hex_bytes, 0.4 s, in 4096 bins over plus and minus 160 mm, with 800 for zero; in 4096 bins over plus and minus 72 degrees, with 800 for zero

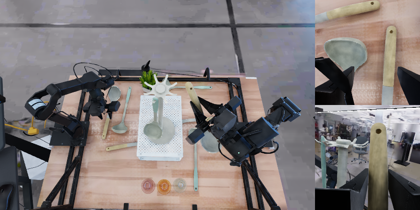R 107 509 243, -63 -10 77, 78 -8 62, 21. L -288 934 359, 15 86 -49, -98 20 6, 49. Camera 1034, -1 91 42, 100 1 0

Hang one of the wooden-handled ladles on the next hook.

8DA4C16E681484066FF4576F8EC87278F85982D60D
